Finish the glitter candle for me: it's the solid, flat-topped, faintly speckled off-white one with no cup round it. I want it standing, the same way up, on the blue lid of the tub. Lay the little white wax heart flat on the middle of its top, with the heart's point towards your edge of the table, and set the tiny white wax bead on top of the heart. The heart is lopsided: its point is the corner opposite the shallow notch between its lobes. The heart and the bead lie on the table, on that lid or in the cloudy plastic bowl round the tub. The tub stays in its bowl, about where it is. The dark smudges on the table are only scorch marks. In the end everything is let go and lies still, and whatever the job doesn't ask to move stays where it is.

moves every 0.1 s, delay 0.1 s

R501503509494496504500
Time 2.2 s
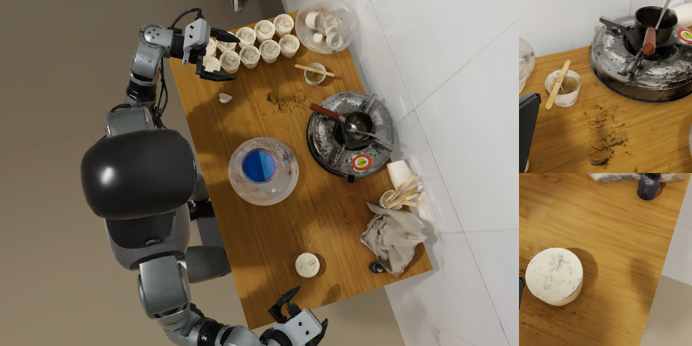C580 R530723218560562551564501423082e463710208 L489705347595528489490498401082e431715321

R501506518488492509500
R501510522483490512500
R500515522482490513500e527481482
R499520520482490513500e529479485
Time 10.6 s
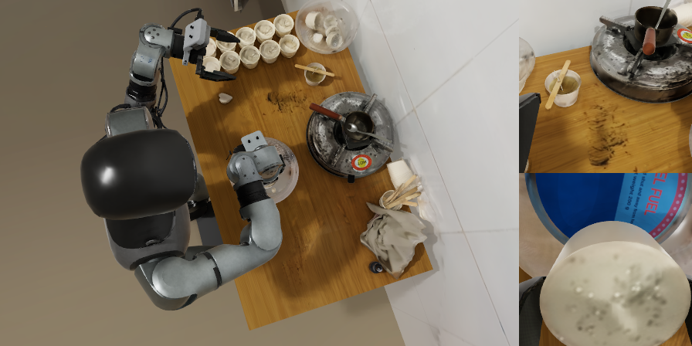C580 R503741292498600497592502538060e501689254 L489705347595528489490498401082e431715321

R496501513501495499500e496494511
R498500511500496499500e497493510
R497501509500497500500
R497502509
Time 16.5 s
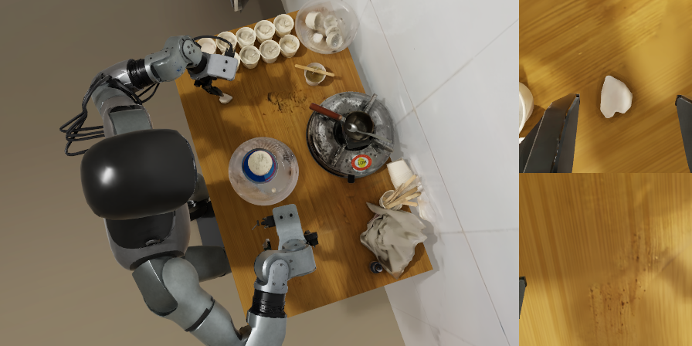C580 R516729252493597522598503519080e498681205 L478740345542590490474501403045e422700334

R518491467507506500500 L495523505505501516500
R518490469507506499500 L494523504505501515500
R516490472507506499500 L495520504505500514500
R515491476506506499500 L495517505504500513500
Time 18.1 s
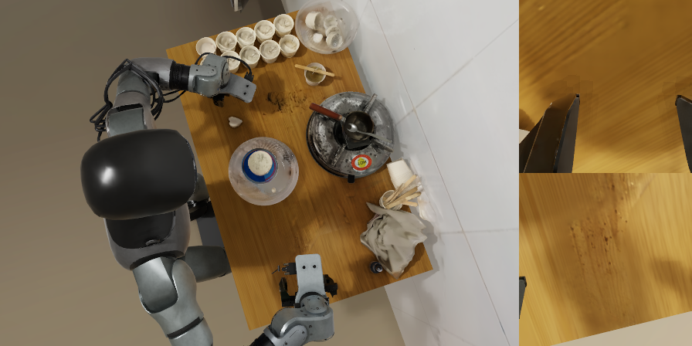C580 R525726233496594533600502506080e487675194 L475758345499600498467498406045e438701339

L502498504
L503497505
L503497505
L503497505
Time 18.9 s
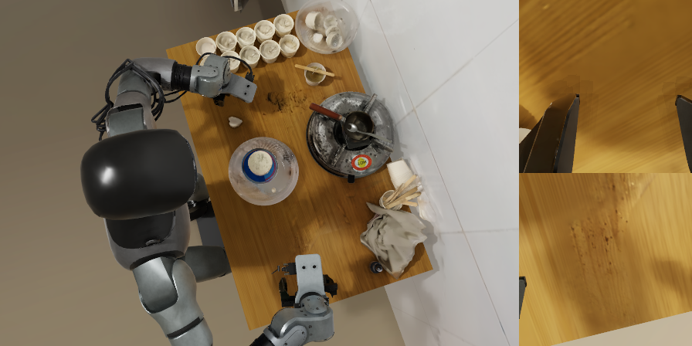C580 R525726233496594533600502506080e487675194 L475758346499600499467499406045e439701339

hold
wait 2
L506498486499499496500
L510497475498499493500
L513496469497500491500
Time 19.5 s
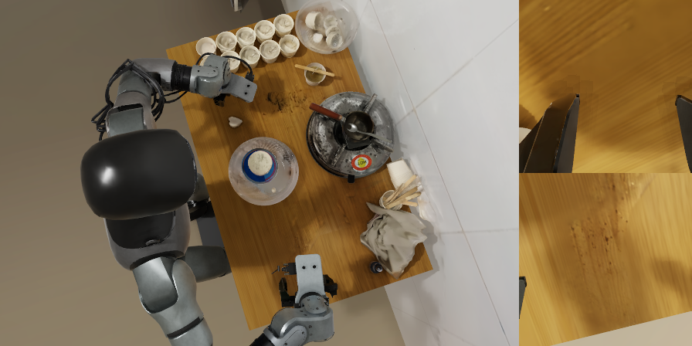C580 R525726233496594533600502506080e487675194 L476758344501600499468499405045e439701339

L508497480498500494500
L507499484499500495500
L506501485499500496500
L506502482498501496500
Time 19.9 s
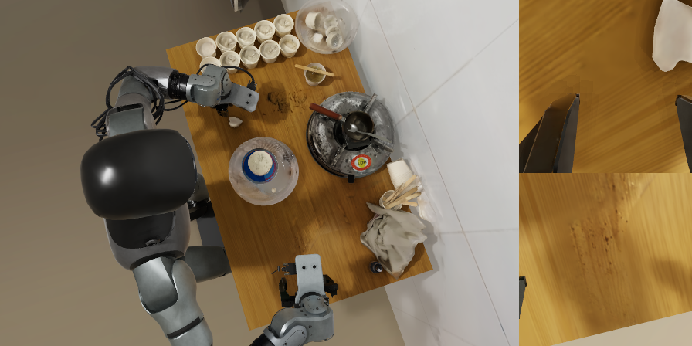C580 R525726233496594533600502506080e487675194 L479757337508600496469499405045e438704337

L505502485499501496500
L504502487499501497500
L503502489
L503502491499500498500
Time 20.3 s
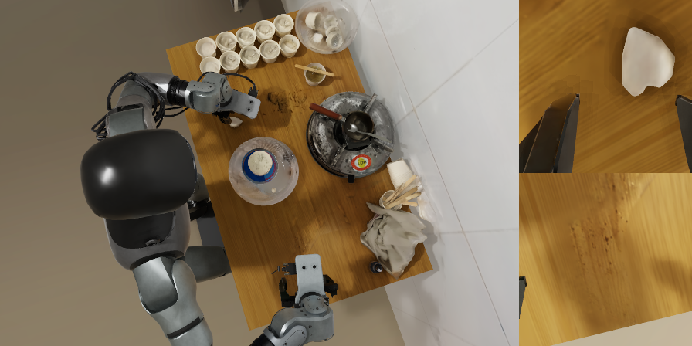C580 R525726233496594533600502506080e487675194 L481757333512599495469499405045e438707334

L503502490
L503502489499501497500
L502502490
L502501492
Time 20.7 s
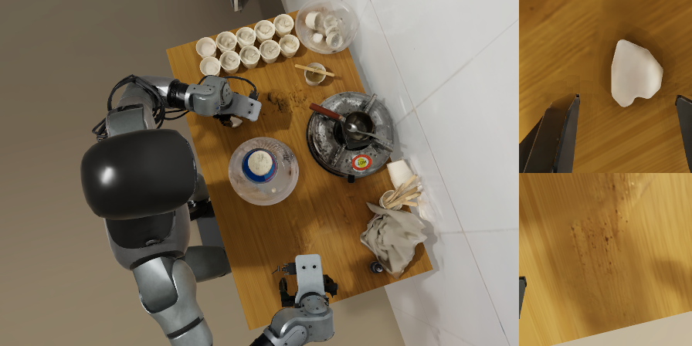C580 R525726233496594533600502506080e487675194 L482758331514599495469500405045e438708333

L501501495
L501501496
L500501496
L500501495
L500501495
L500501496
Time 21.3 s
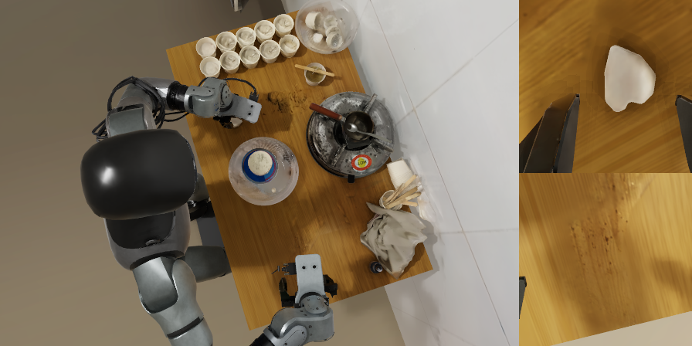C580 R525726233496594533600502506080e487675194 L482758330515599495469500405045e438709332

L499501498
hold
hold
hold
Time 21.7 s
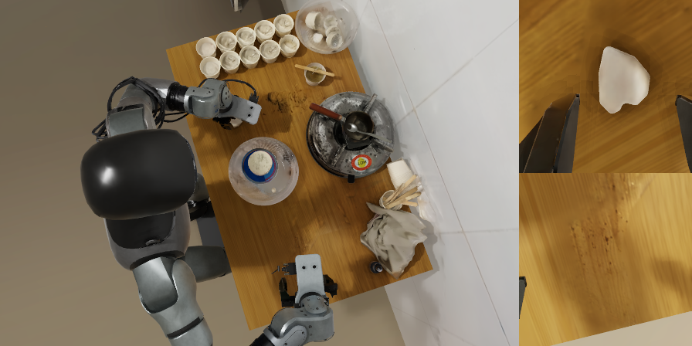C580 R525726233496594533600502506080e487675194 L482758329515599494468500405045e438709332

hold
L500502500
L501505500
L501507501
L500508502
L499508502
L499507502
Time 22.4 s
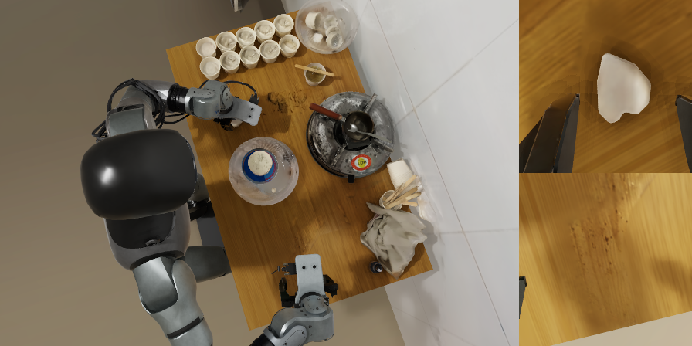C580 R525726233496594533600502506080e487675194 L483760329516599494468499405045e438710331

L499507502
L500507502
L500507501
L500506501
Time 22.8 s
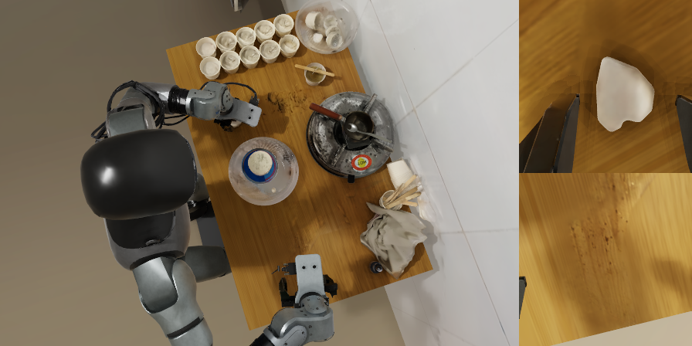C580 R525726233496594533600502506080e487675194 L483762329515599494468499405045e438710330

L499504501
L499503502
L499503501
L500503501
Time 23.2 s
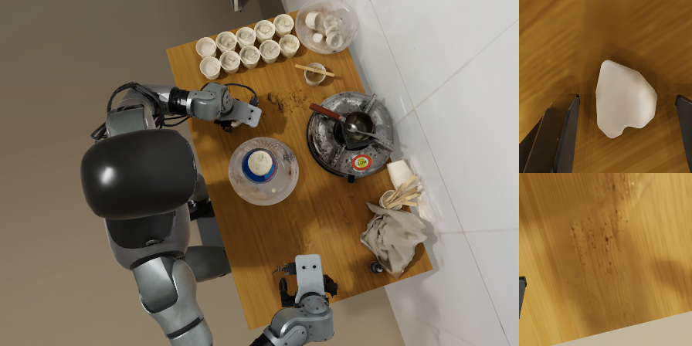C580 R525726233496594533600502506080e487675194 L483763329516599494468500405045e437711330

L500500500
L500500500500500500500
hold
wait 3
L500500500500500500476
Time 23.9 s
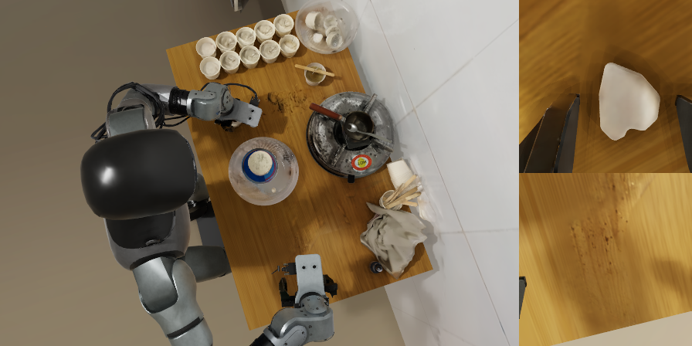C580 R525726233496594533600502506080e487675194 L483764329516599495468500405044e438711330

L500500500500500500476
L500500499500500500486
L500500499500500500494
L500500499500500500494
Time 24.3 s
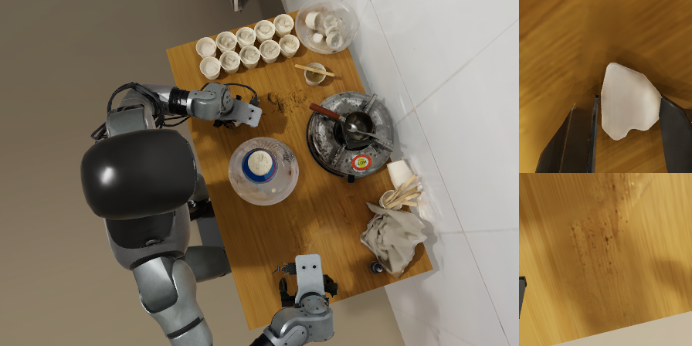C580 R525726233496594533600502506080e487675194 L483764329516599495468500405027e437711330

L499500500500500500494
L499500500500500500504
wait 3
L500492500500507500500
L501485499500514500500
L502482497499521500500
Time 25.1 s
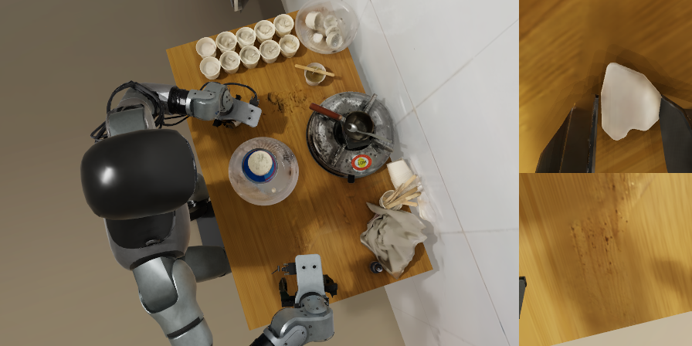C580 R525726233496594533600502506080e487675194 L482762330516599496464501407027e437710331

L503483492498524500500
L504485492498524500500
L504485491498525500500
L504486490498524500500
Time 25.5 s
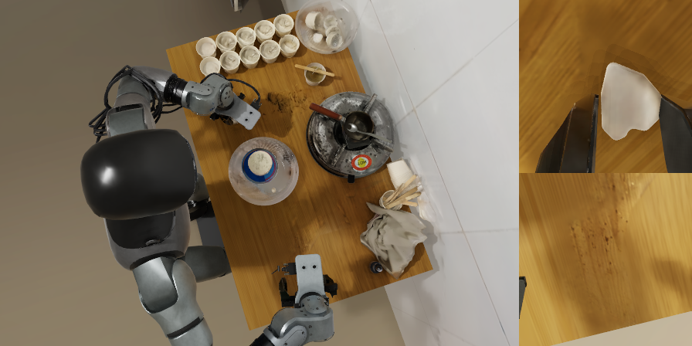C580 R525726233496594533600502506080e487675194 L483756330514599492441501419027e437703337

L504486490499525500500
L504486490498524500500
L504486491499524500500
L504487490499524500500
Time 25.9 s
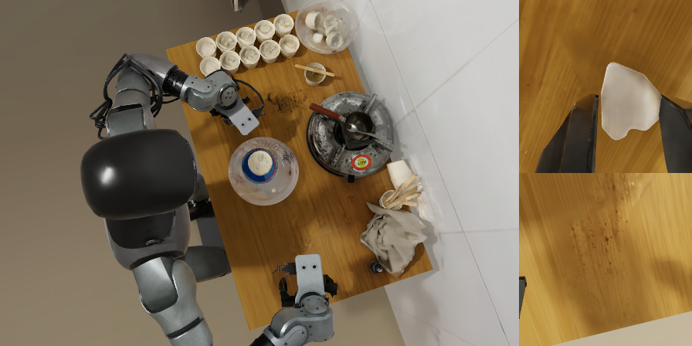C580 R525726233496594533600502506080e487675194 L483752328511599488423501437027e438698341

L505487490499525500500
L505487490499525500500
L505487491500524500500
L505488492500524500500
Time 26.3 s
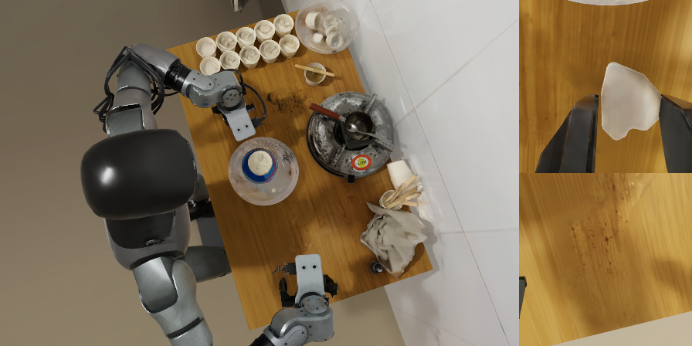C580 R525726233496594533600502506080e487675194 L485747324507598483406500465027e441693344

L505489493501524500500
L505489493501524500500
L505490494501523500500
L506490494501523500500
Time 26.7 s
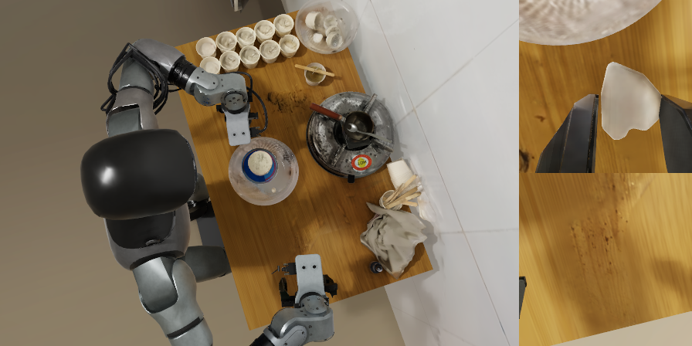C580 R525726233496594533600502506080e487675194 L486743320502598481400501493027e444691345

L506490494501523500500e514489503
L506491493501524500500e516489503
L504492491500523502500
L503494488499523503500
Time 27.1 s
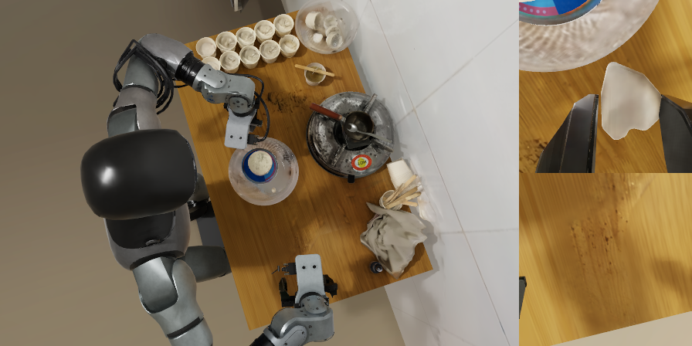C580 R525726233496594533600502506080e487675194 L489740319498599483403502522027e449688345

L505493489499523502500
L506492490500523500500e517492499
L507492491500523500500e518490499
L505494490500523501500
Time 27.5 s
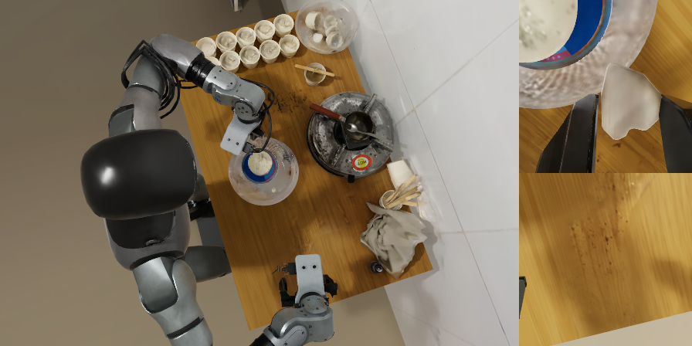C580 R525726233496594533600502506080e487675194 L490738315493598484411501546027e454688345

L504496488499523502500
L505494489499523501500
L508493490500523500500
L508494490500523500500e522490494
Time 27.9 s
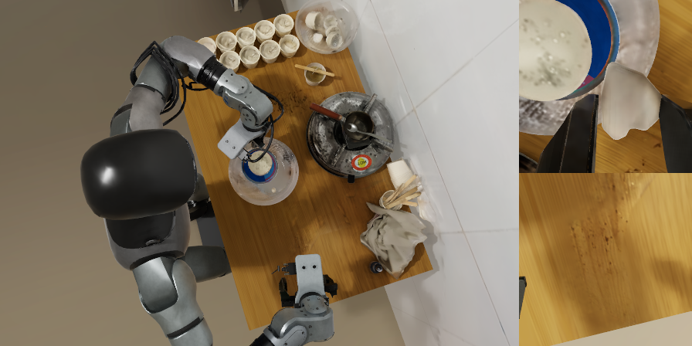C580 R525726233496594533600502506080e487675194 L492736311488598487430501572027e461687343

L509495489500523500500e523488493
L506497489500523502500
L505499487499523502500
L507498488499522501500
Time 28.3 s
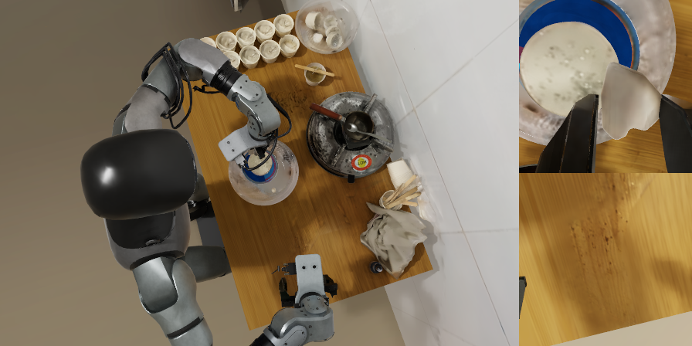C580 R525726233496594533600502506080e487675194 L495735307485598492454500589027e468685340

L509498489499522500500
L508498493499514500500e516488492
L507499495500513500500e515485492
L505501495499512501500
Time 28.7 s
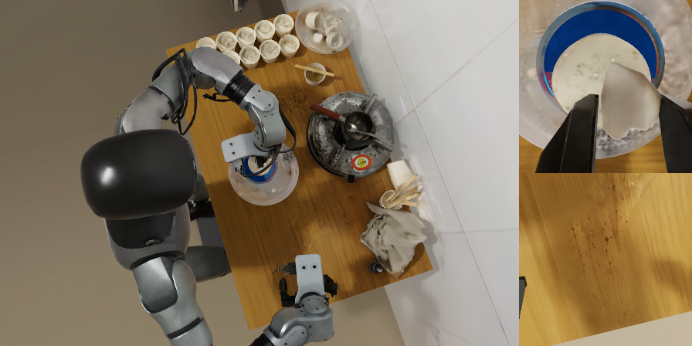C580 R525726233496594533600502506080e487675194 L497735304483598495476500597027e474685336

L504503492498513501500
L505499495499508500500
L507499497500507498500e509488494
L507500497500509498500e510487493
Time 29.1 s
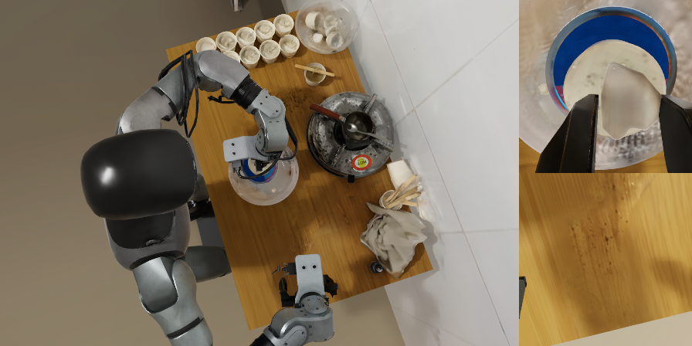C580 R525726233496594533600502506080e487675194 L498737302480598497490501600027e478683333

L506503497500511499500
L504504497499511500500
L506500498500507499500
L506497500500503498500e505491496
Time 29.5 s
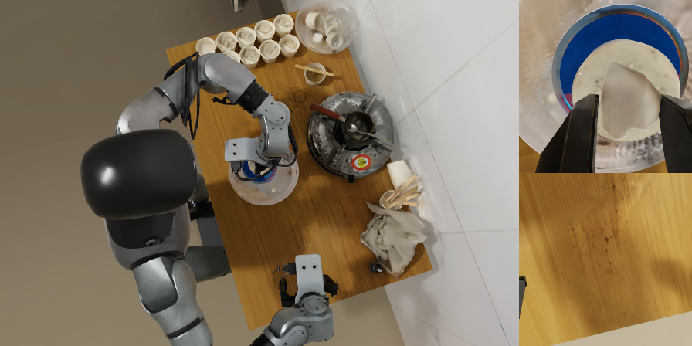C580 R525726233496594533600502506080e487675194 L498738301480598500503501600027e481681331

L506496500e504490498
L506496501
L505497500
L506496500
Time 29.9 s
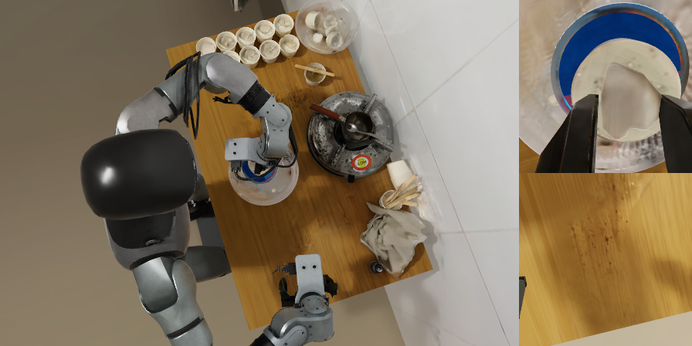C580 R525726233496594533600502506080e487675194 L499739301480598500506501600027e482680330

L505496499
L503497499
L502498499
hold
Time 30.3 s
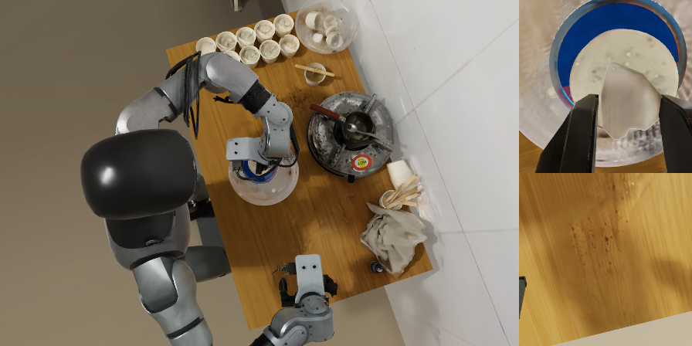C580 R525726233496594533600502506080e487675194 L500738301482598501505500600027e482679330

hold
hold
hold
L500504500499500501490
L500507500
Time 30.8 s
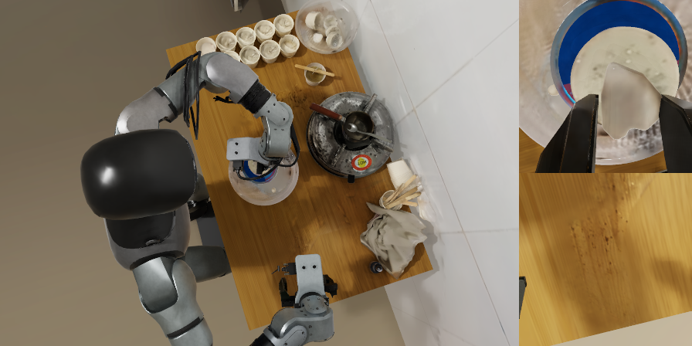C580 R525726233496594533600502506080e487675194 L500738301482598500505501600027e482679330

L499509501
L499509502
L499509501
L499509500
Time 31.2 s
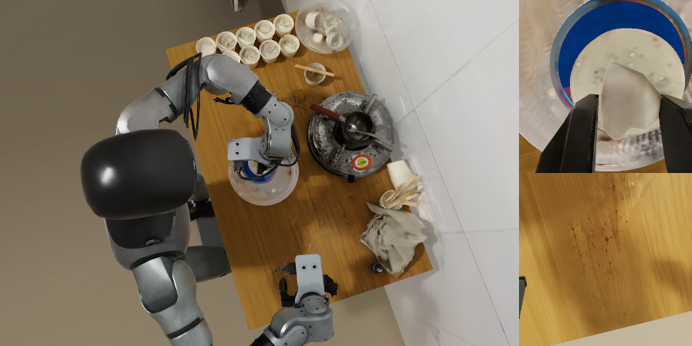C580 R525726233496594533600502506080e487675194 L500740301481598499504502600027e482680330

L499507501e501499498
L500506501e501498499
L499505503
L499504503
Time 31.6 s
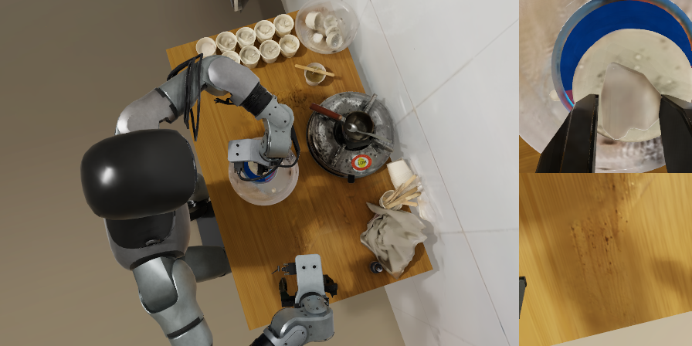C580 R525726233496594533600502506080e487675194 L500741301481598498504503600027e482680329

L499503502502500500514
L499502502502500500512
L499502502502500500509
L499502502
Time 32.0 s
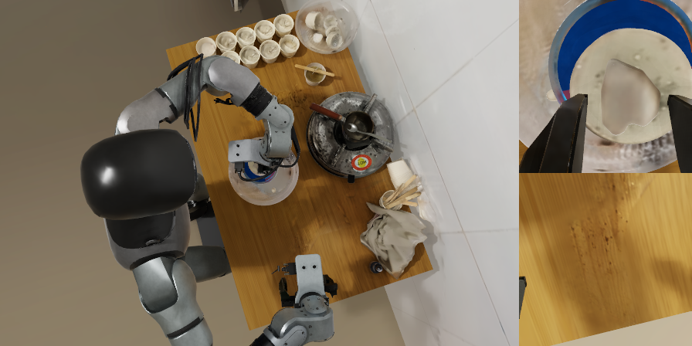C580 R525726233496594533600502506080e487675194 L500742301481598498503502600037e482680329

hold
hold
hold
hold
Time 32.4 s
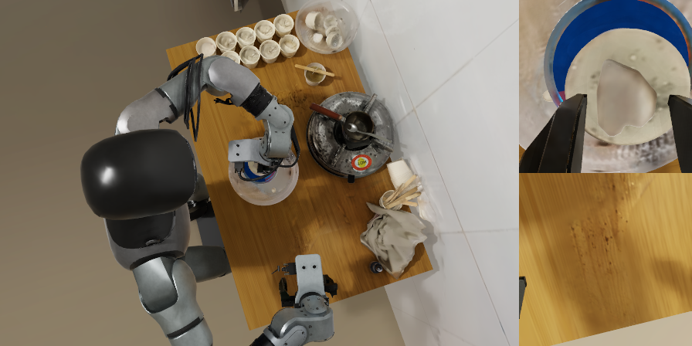C580 R525726233496594533600502506080e487675194 L500742301481598499504501600038e482680329

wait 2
L500491498500495500500
L501481497500489499500
L502480495500482499500
L502484493500479499500
L503489492500477499500
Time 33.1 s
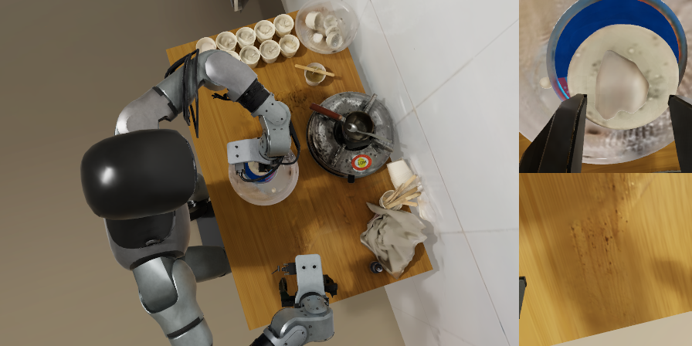C580 R525726233496594533600502506080e487675194 L500738301482598500491499600038e481678331

L505489492500476498500
L506491492500476498489
L507492491500476498489e500490501
L507494491500476498493e501491500
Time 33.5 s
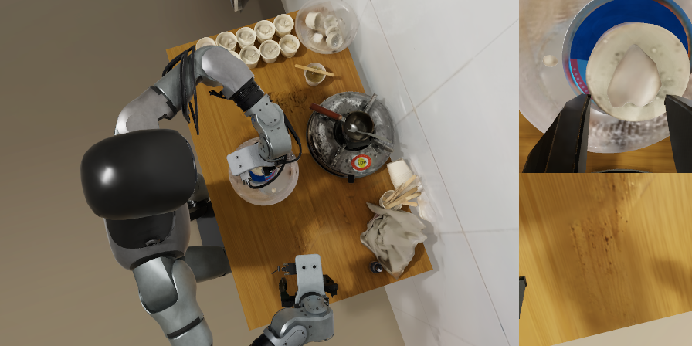C580 R525726233496594533600502506080e487675194 L501736299484599497465497594031e480677332

L506497491500475498500
L505500491500475499500
L506500491500475499500
L507500490500476499500
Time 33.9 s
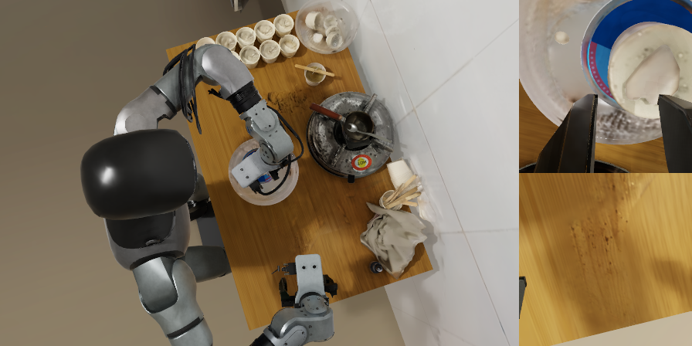C580 R525726233496594533600502506080e487675194 L502735296487599495441497580028e481675332

L507499489500476498500
L508499489500476498500
L507499490500475498500
L507499490500475498500
